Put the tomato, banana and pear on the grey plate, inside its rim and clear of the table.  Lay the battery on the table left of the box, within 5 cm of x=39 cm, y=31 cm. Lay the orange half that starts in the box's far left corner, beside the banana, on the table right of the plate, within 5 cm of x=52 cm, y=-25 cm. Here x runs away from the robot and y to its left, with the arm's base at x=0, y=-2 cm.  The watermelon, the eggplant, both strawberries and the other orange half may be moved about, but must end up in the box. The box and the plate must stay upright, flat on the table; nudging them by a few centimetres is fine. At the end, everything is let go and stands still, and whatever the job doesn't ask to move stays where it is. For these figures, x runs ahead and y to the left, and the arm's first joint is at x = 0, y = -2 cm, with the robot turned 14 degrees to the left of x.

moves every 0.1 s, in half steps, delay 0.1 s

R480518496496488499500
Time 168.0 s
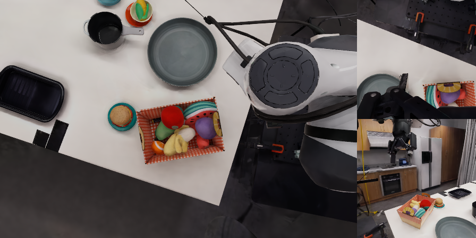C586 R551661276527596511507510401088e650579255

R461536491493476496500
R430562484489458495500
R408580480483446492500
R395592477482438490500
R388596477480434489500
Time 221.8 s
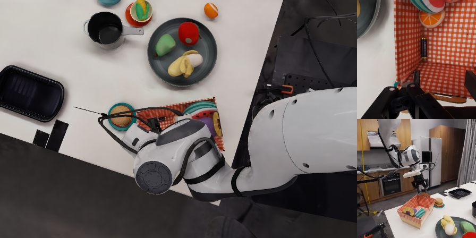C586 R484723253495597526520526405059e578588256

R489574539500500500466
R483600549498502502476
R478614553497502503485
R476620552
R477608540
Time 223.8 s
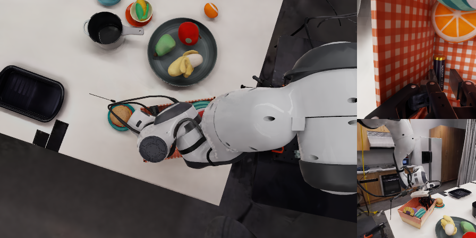C586 R481758266497596527519527406023e558607257

R497510497
R497510497
R498508498
R499508496
R499508496
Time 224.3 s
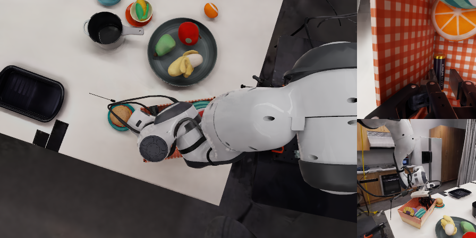C586 R481758266496596526519527406023e558607257

R501508496
R501508496
R503508497
R503508497
R503508497498500500477
R503508497498500500477
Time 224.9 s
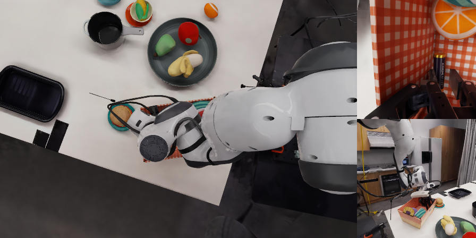C586 R480758266495596526519526405021e558607257

R502508498498500500481
R504506501500502500487
R504506501500502500487
R504506501500500498487
R504506501
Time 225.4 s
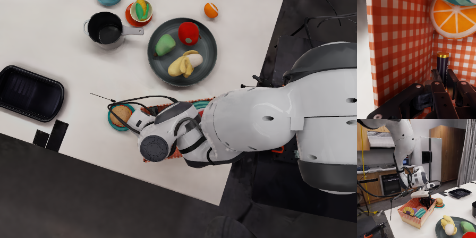C586 R480758266495597526519526405013e558607257

R504506501
R504506501
R504506501
R506486493
R507464487
R511426478
R516390467
R528350447
R546326430501502496490
R571336401
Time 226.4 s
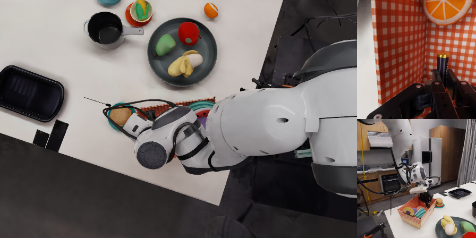C586 R478749261493596525518526405013e562603256

R590356381
R605396361499502494490
R610426354501504494490
R610456356501504494490
R607474360501504494490
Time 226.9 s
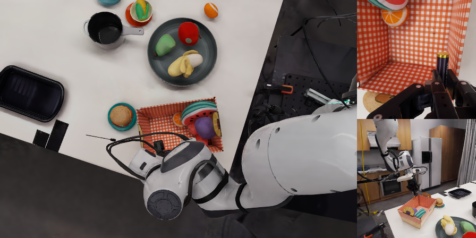C586 R488731235493597525519525405013e575591250

R585524404501504494490
R565568447503506497490
R541592493503504497490
R519606516
R507592524
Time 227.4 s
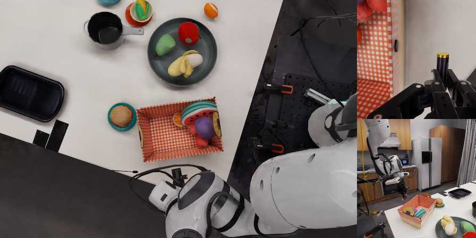C586 R500741218495597525517525405013e574593244

R502572521
R495548511
R491532504
R492518500
R492512500
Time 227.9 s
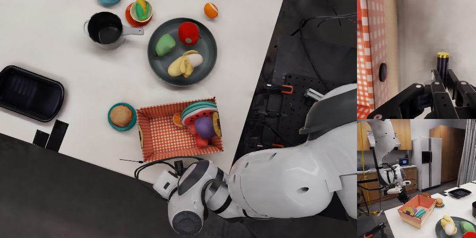C586 R501757222496597524517524405013e566602242

R494506501
R493502503
R494496501
R494490501
R498490502
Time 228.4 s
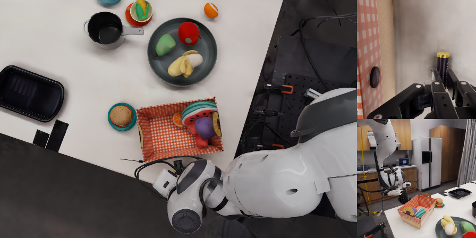C586 R500760222496597524517525405013e564604241

R498490500
R498490500
R498490500
R498490500
R500490502
R500490502
R501492504
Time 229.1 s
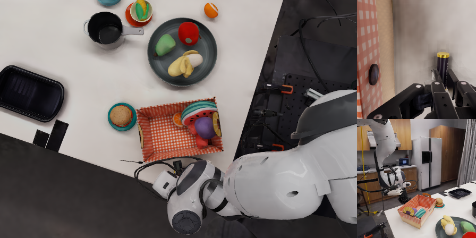C586 R500760222495597525517525405013e564604240

R501492504
R501492504
R503492503
R503492503
R503494503
R504494501
R504496501
R504498499500500498519
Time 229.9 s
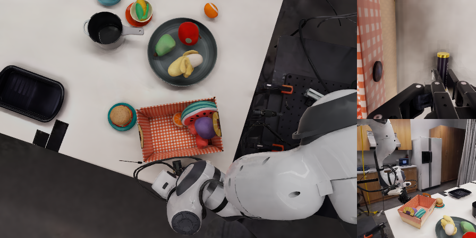C586 R499759222495597525517526405013e564604240

R504498499500500498519
R505494497500500498519
R505490495498500500510
R504470493
R506452491
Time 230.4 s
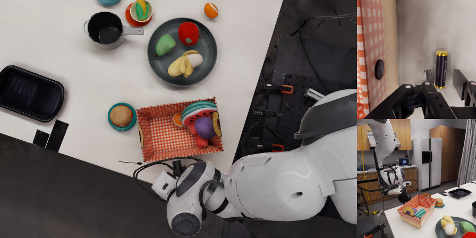C586 R499758222495596526517527405032e565602240

R508420490
R511396486
R513378487
R515372489
R516386493497498495500
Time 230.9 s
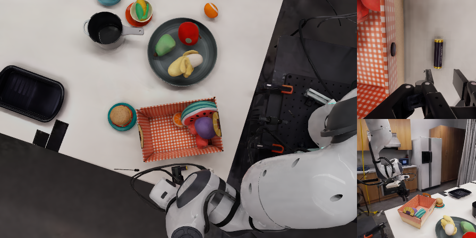C586 R499742219494596527516528405032e573595242

R517404496497498495500
R516444500495498495500
R514476501495498495500
R511498505495498495500
R507508504495498495500
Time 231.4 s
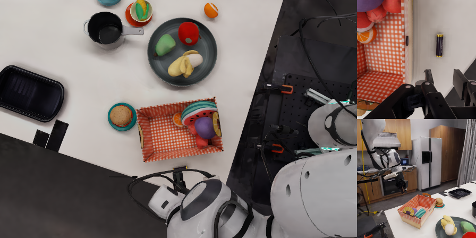C586 R500727218493596528515528405032e582587245

R506508501495498495500
R502506498495498495500
R500504498495498497500
R498504498
R498504498
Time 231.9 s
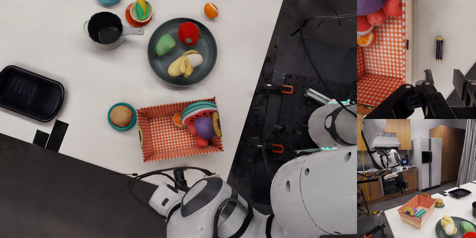C586 R501727218495596527516527405032e582587246

R499504496
R499502496
R499502496
hold
hold
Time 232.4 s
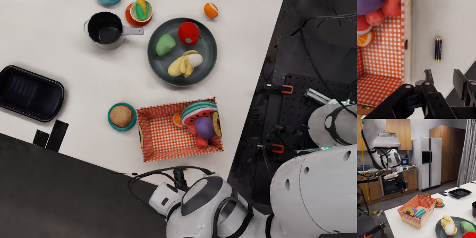C586 R501728218495597525517526405032e582587246

hold
hold
hold
hold
hold
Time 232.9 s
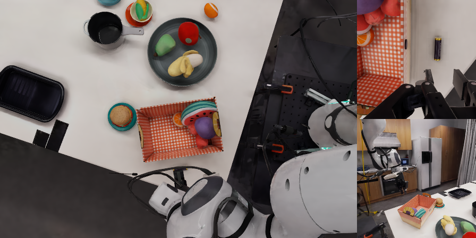C586 R501728218495597525517526405032e582587246

hold
hold
hold
hold
hold
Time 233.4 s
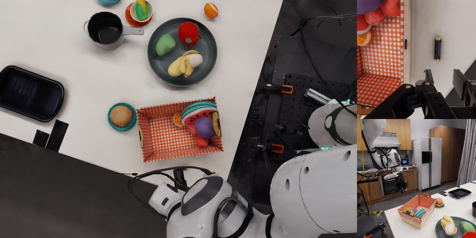C586 R501728218495597525517526405032e582587246

hold
hold
hold
hold
hold
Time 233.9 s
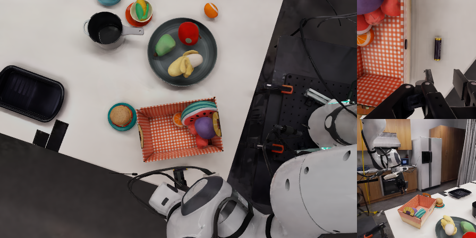C586 R501728218495597525517526405032e582587246

done
